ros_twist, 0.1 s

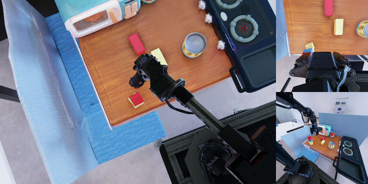R 260 122 157, 0 -2 -100, 8 -100 2, 51. Camera 149 188 956, 11 -4 -99, -34 -94 0

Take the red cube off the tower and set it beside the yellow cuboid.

twist: {linear: {x: -0.069, y: 0.074, z: -0.012}, angular: {x: 0.04, y: 0.03, z: 0.06}}
gripper: {position: 0.051}
